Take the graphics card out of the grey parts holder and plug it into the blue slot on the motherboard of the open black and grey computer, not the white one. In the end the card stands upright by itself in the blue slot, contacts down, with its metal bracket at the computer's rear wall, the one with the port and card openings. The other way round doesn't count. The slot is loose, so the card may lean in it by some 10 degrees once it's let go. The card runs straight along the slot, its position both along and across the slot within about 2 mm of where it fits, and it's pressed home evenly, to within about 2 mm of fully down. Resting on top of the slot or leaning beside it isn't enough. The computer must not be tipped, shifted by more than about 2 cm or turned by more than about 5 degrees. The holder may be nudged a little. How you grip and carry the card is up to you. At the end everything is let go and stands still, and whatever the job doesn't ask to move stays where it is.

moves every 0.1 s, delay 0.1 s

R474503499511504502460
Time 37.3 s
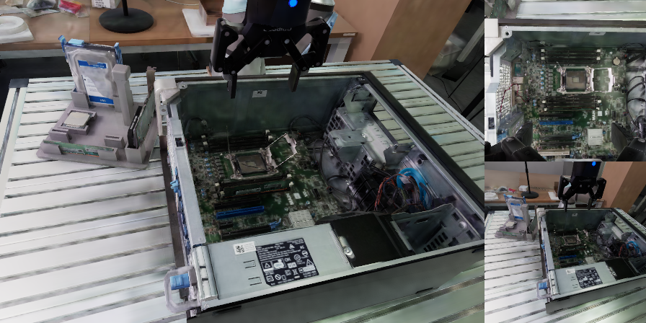C546 R515570349503600507597496524087

R447506498522507503460
R427508497530510504460
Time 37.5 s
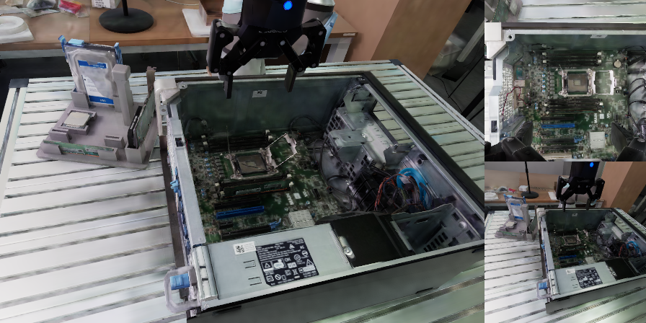C546 R507570349501598519598495519071

R428508497529510504464
R428508497529510505479
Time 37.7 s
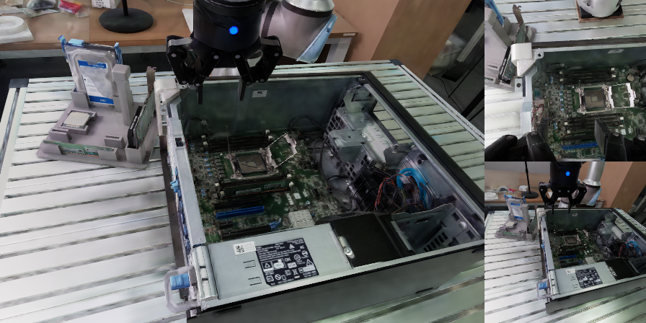C546 R493572349500593537599495512047

R428508497529509505488
R430511499531510505500
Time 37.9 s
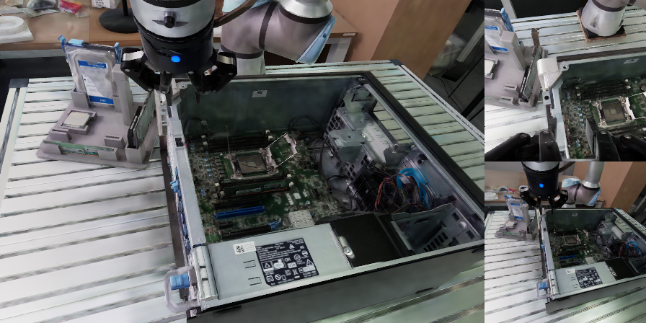C546 R480573348500584554600497505035

R433514500531510504500
R449527507523508503500
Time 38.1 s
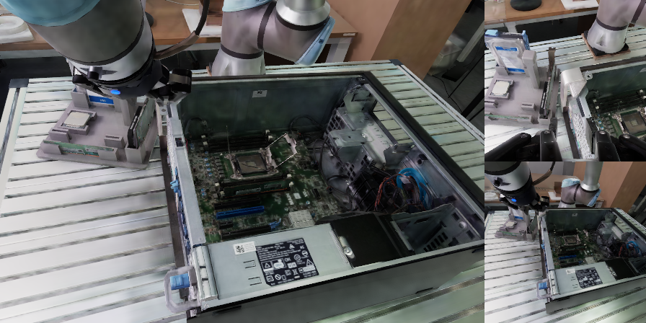C546 R468576348502571570600500498035

R464537513514505502500
R485546520505502501500
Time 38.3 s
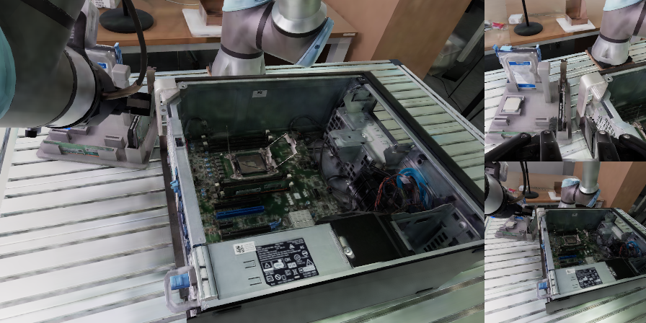C546 R461582350503564577600501494035

R494549521
R502543520
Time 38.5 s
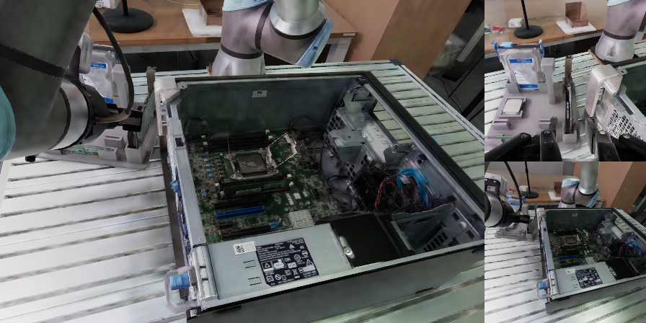C546 R459591354504563578600502494035

R501535516
R501521510
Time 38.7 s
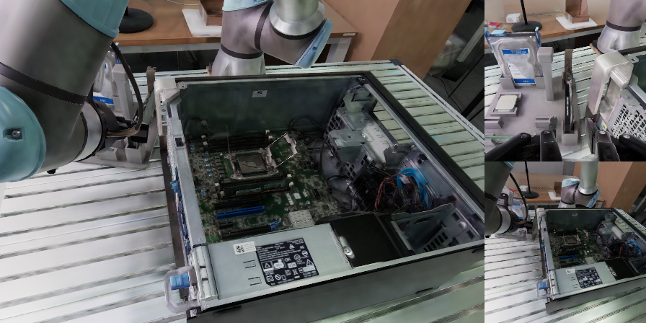C546 R459598357504563578600502494035

R500514506
R500505502
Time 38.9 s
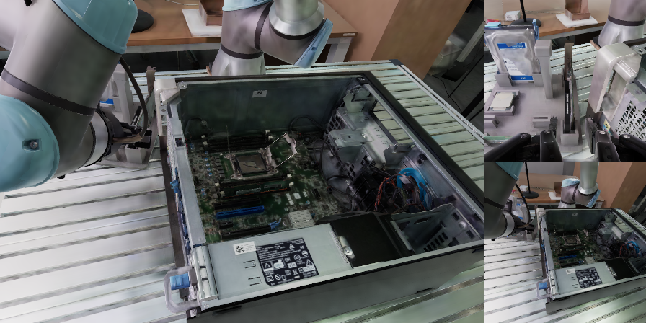C546 R460600358504563578600502494035

R500503501
hold
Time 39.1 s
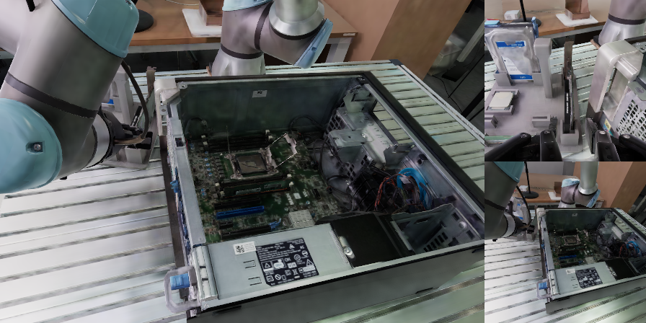C546 R460601358504563578600502494035

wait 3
R500508510
R500517521
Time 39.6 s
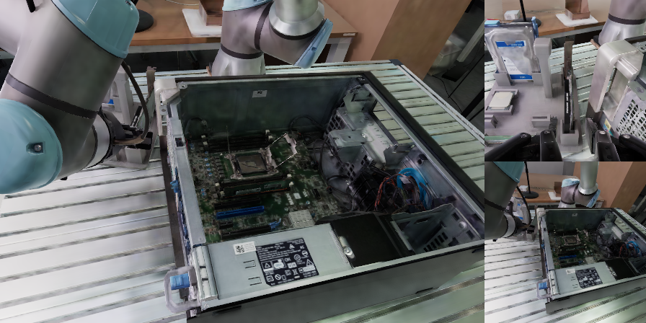C546 R460602359504563578600502494035

R500520527
R500517524
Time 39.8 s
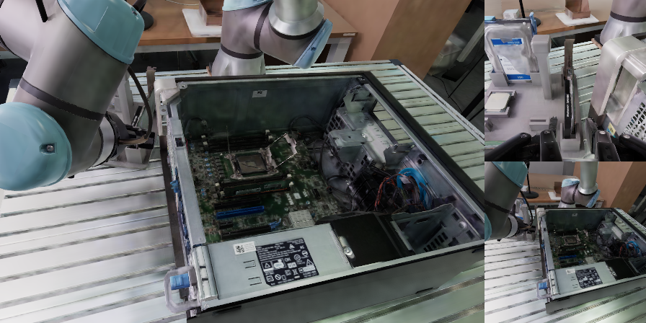C546 R460606364504563578600502494035

R500513518
R501511515
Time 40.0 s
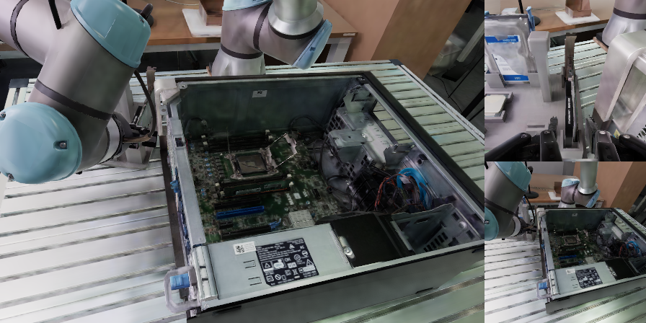C546 R460609368504563578600502494035

R500508511
R500507510
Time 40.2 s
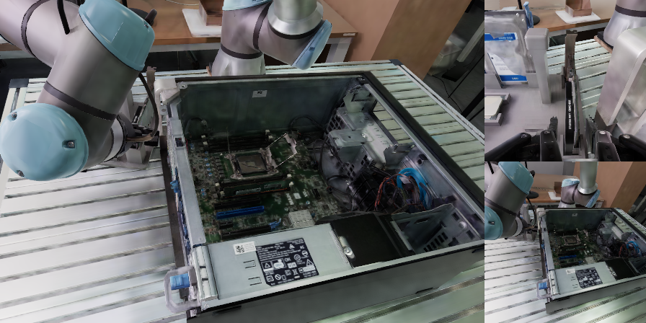C546 R460611370504563578600502494035

R500504506
R500502504
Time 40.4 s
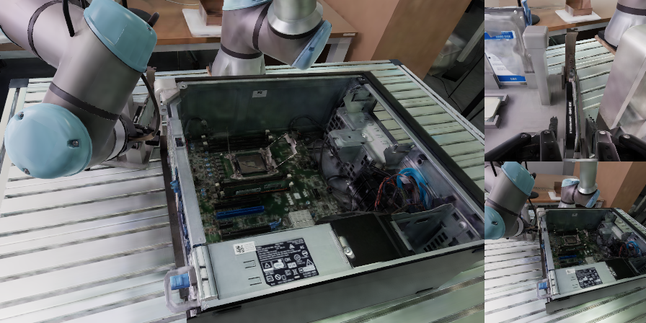C546 R460612372504563578600502494035

hold
hold
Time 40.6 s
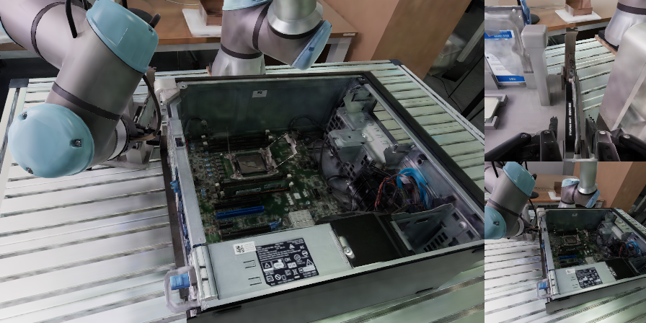C546 R460612372504563578600502494035

hold
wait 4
R500500500500501499465
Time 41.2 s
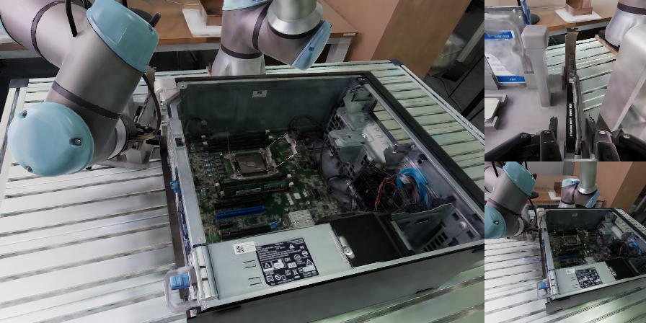C546 R460612372504563578600502494035

R500500500500501499465
R501500499500500499466
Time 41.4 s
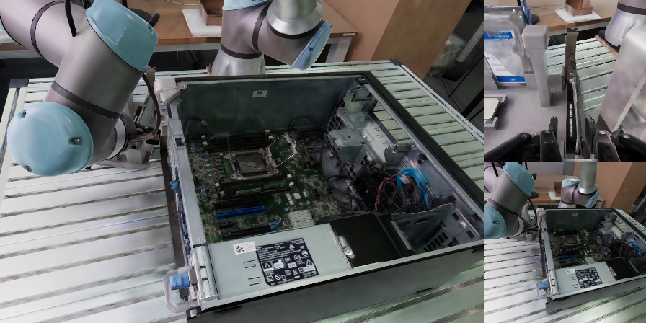C546 R460612372505563578600501493019

R500500499500500500481
R500500500500500500484
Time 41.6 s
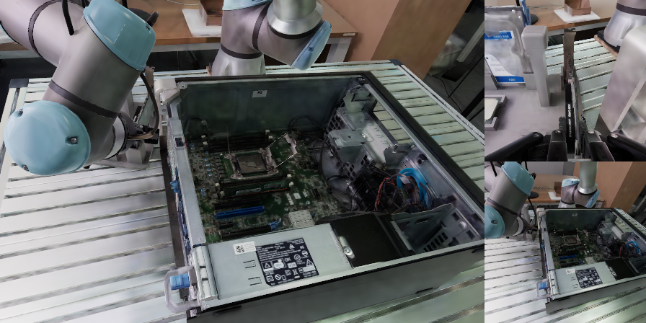C546 R460612372504563578600501494016

R500501500500500500484
R500501500500500500484
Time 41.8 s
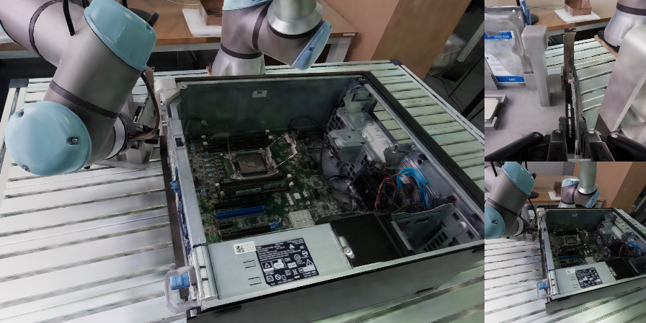C546 R460612372504563578600501493016

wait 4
R500490500
R499480500
R495463498
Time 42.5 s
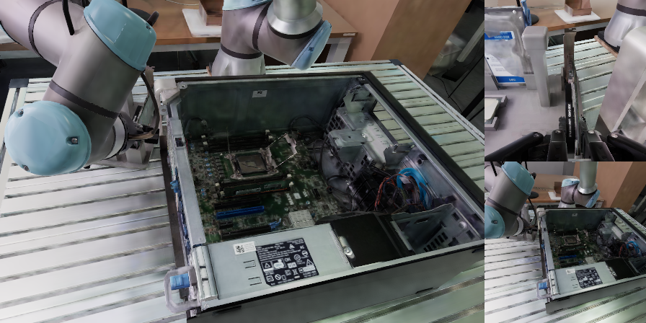C546 R460609372505563578600501493016

R491454496
R491442496
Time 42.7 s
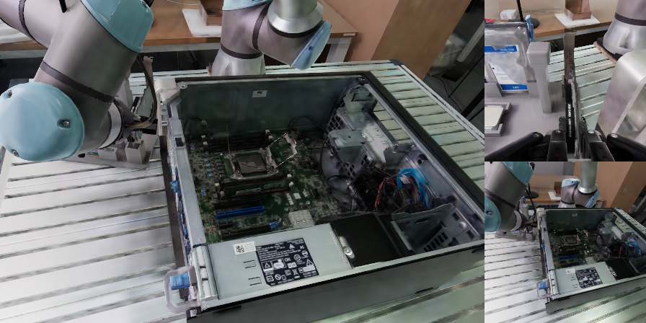C546 R459601371505563578600501493016

R494437498
R497433499
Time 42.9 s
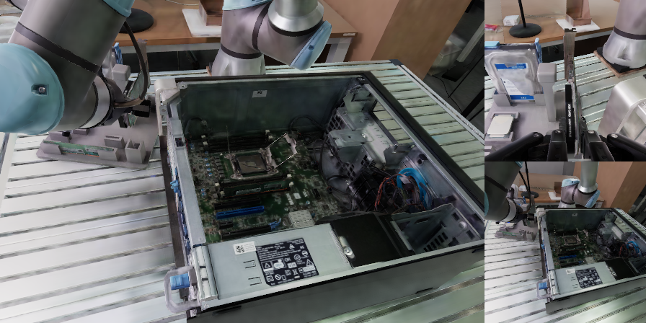C546 R457590371505563578600501493016

R498432499
R506438495500495500490
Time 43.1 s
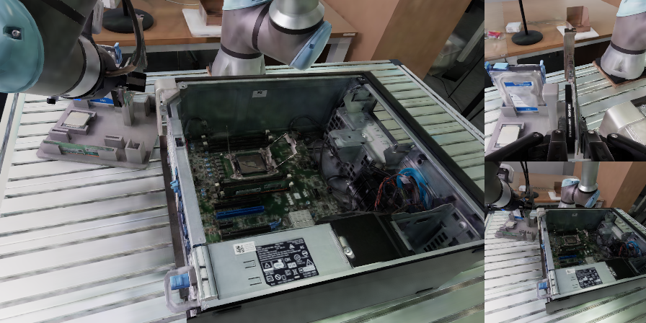C546 R457578371505563578600501493016

R513445492500491500490
R528467485500479500490
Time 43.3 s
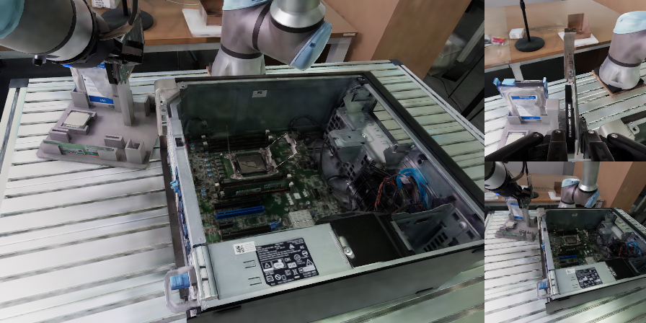C546 R459568369501562578600501499016

R536484482500470499490
R544499478500463499490
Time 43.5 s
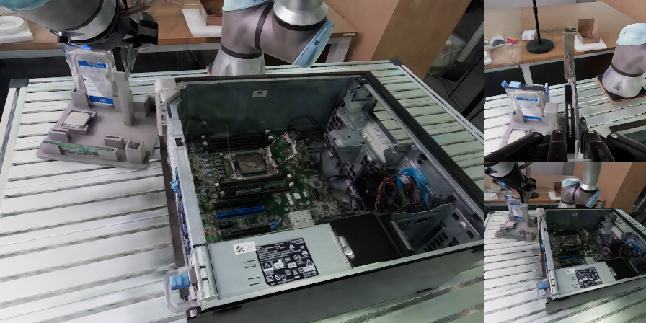C546 R465564366487563577599501516016

R545501478500463499490
R546502477499464499490
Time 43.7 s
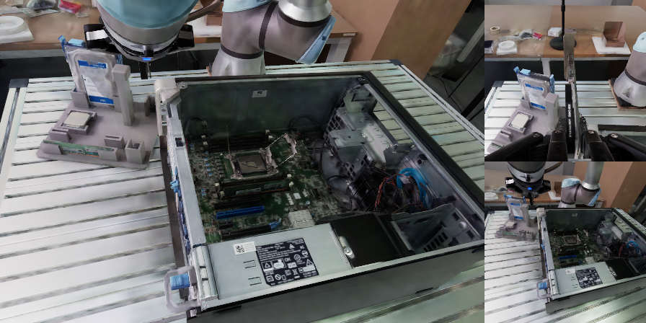C546 R473564362470563572592500539016

R547502477500464499490
R547502476500464499490
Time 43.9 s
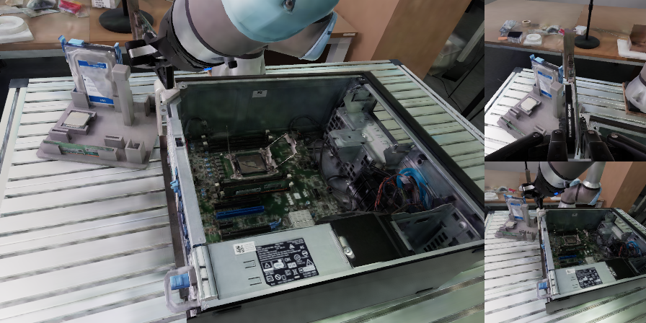C546 R482565357455563563581499559016

R547502476500464500490
R546502476499464499490
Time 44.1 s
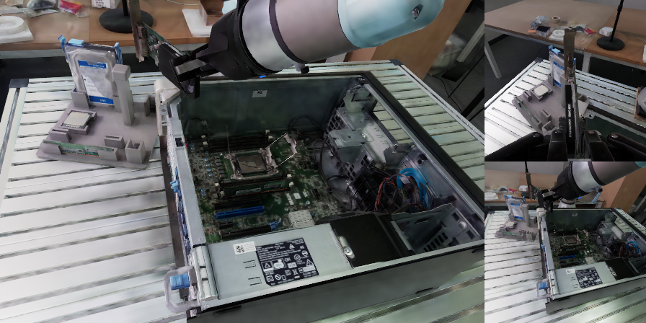C546 R490566353441563551565499576016

R547502476499464499490
R547502476500464499490
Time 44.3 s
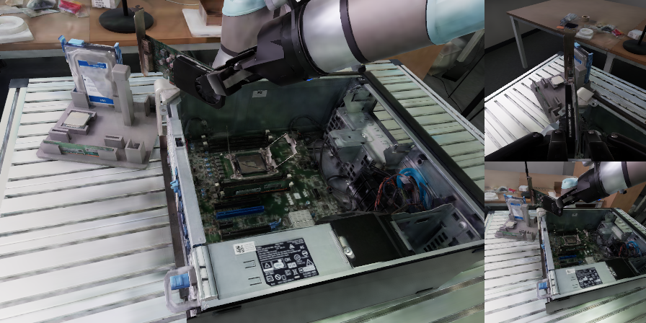C546 R499566348432564535546499589016

R548502476500464500490
R548502476500464499490
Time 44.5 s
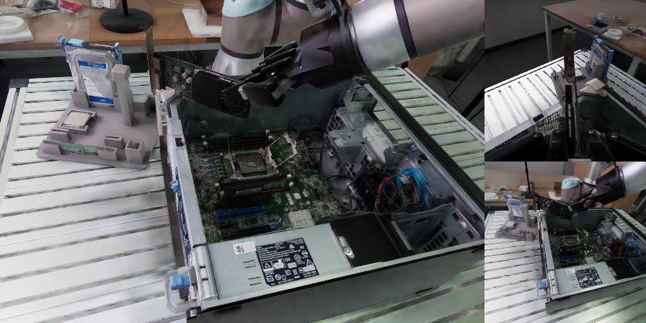C546 R508567344426564519524499597016

R548502476500463499490
R541501480500469499490
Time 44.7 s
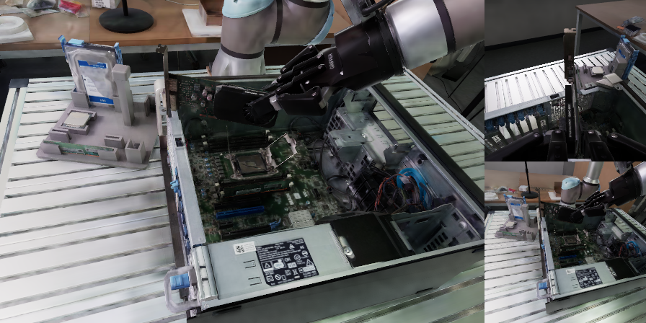C546 R517567339424565501501499600016

R535501484500474500490
R522501490500484500490
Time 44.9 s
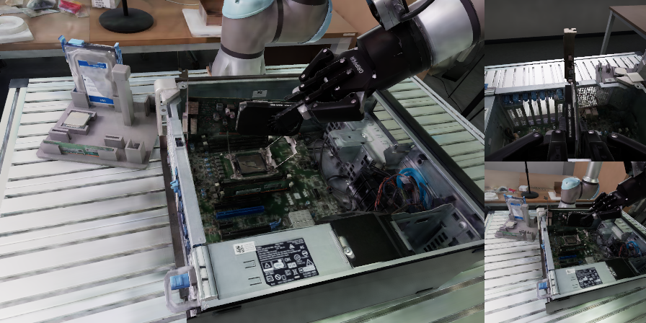C546 R523567336425565488483499599016

R513500494500490500490
R504499498500497500490
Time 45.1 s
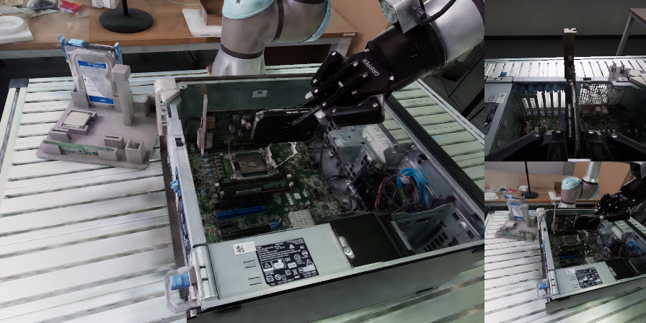C546 R526568334426565482476499597016

hold
hold
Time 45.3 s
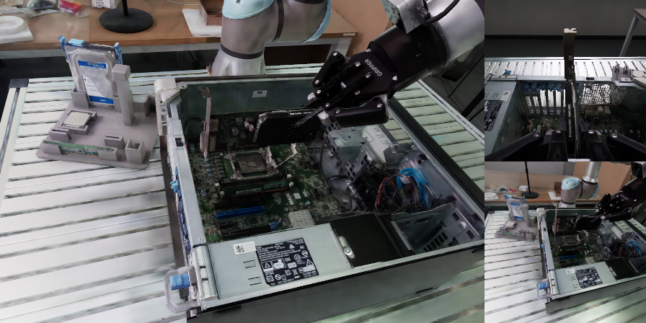C546 R527568334426565482475499597016

hold
hold
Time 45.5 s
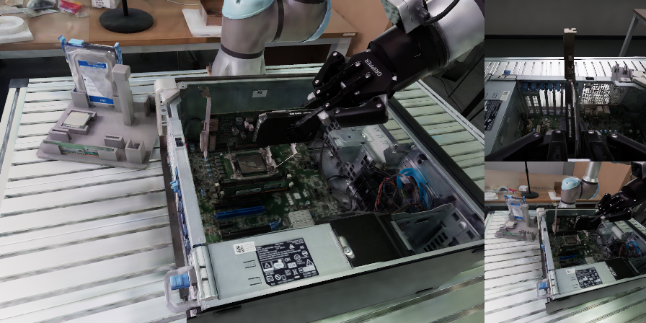C546 R527568334426565482475499597016

R500514499497500499490
R500528497495500499490
R500549498496500499490
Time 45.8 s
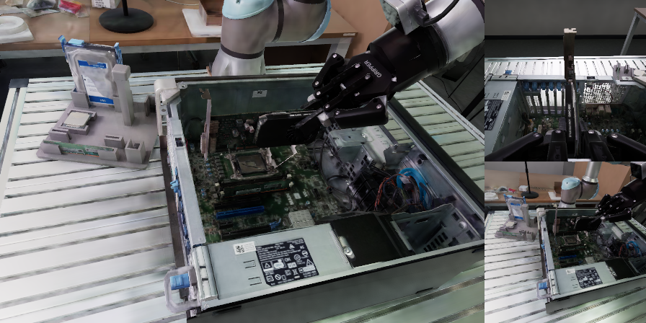C546 R527572334427565479475502597016

R500557499
R500559501
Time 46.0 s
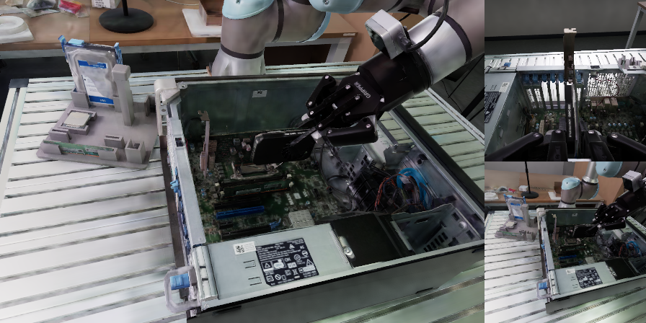C546 R527582333427565478475504597016

R500554501
R499544501
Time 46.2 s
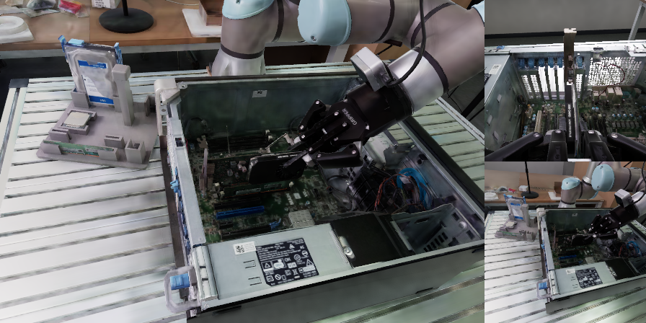C546 R527592333427565479475504597016

R499539501
R495528500
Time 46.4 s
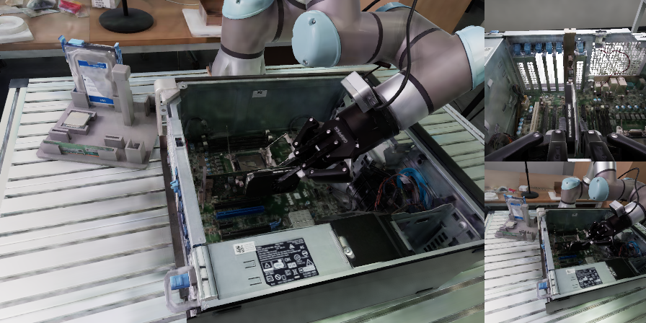C546 R527599333427565478475504597016

R491523499
R490515499
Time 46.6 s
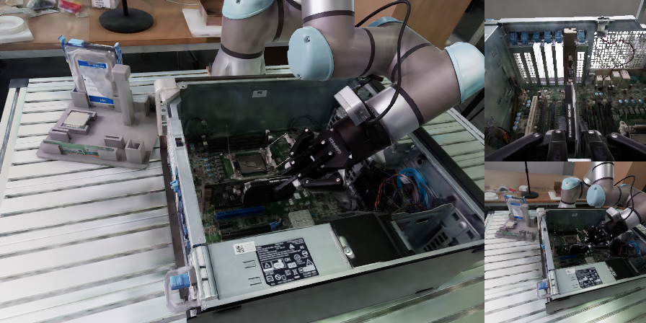C546 R526603333427565478475504597016

R492512499
R496506500
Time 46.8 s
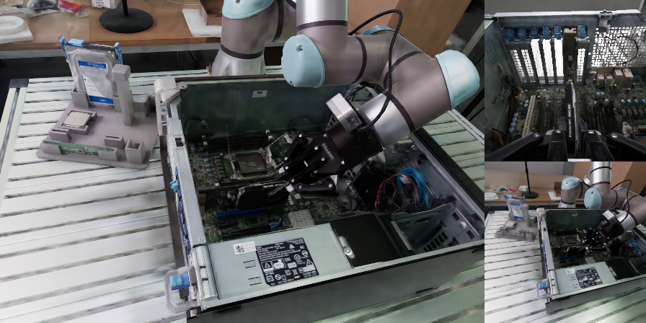C546 R524605333427565478475504597016

R497504500
R499502501
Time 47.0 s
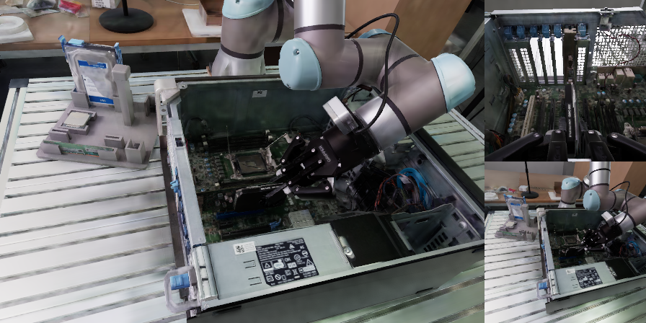C546 R524606333427565479475504597016

R499502501
hold
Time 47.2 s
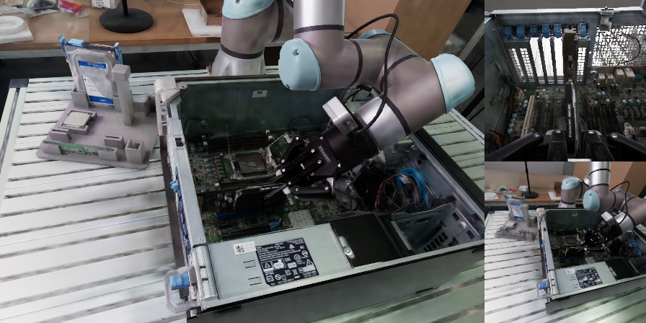C546 R524606333427565479475504597016

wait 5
R499500502
R499500502
R499501502
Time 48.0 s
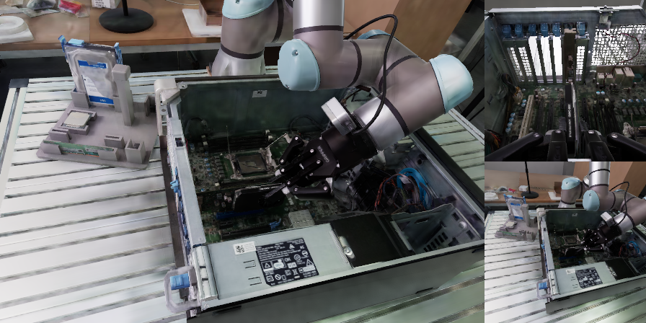C546 R523607334427565479475503597016

hold
R500501500
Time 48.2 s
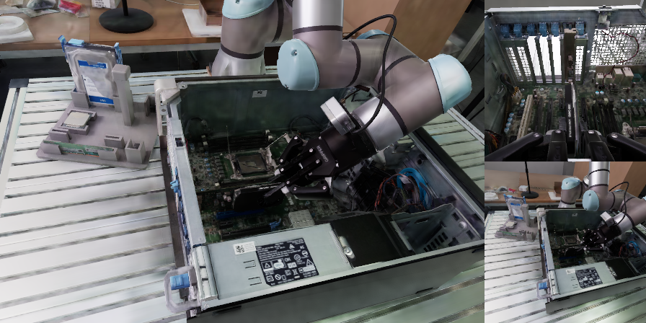C546 R523607334427565479475504597016

hold
hold
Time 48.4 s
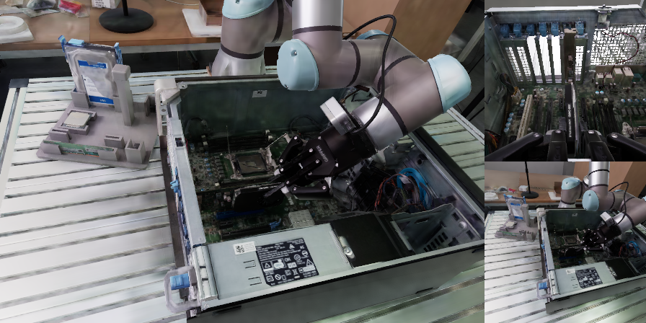C546 R523607334427565479475504597016

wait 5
R500501500
hold
R500502500
hold
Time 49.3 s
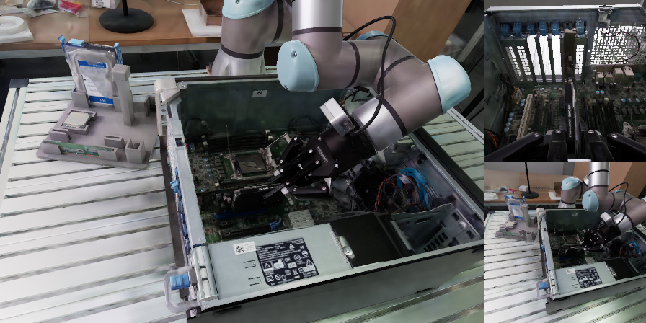C546 R523607333427565479475504597016

R500502500
R500502500
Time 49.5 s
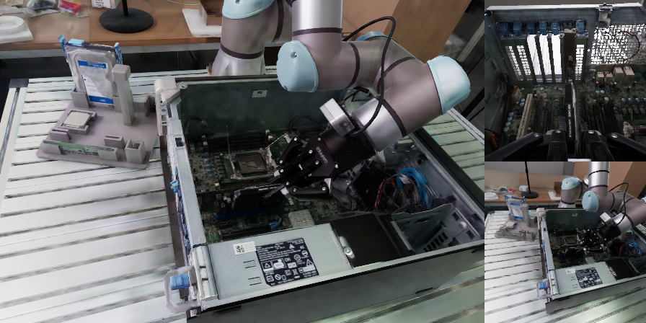C546 R523608333427565479475504597016

R500502500
R500502500
R500502500
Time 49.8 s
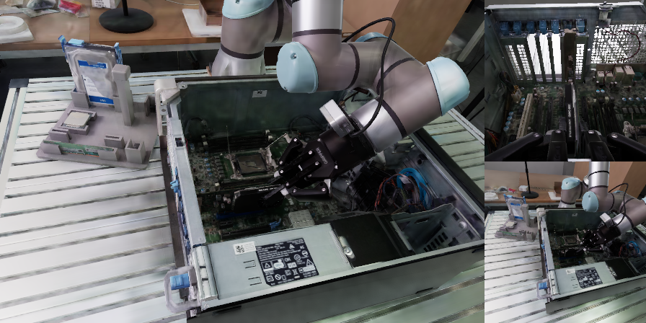C546 R523608333427565479475504597016

R500502500
hold
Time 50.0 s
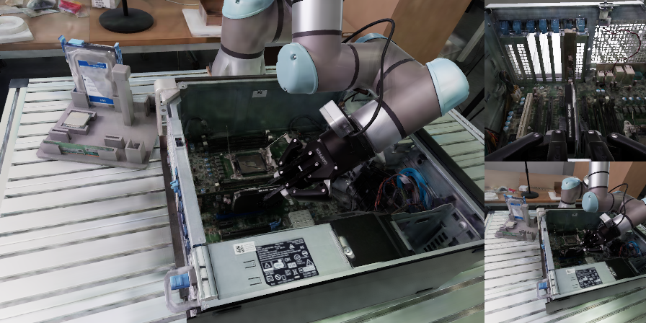C546 R523608333427565479475504597016

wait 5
R500501500
R500502500
R500502500
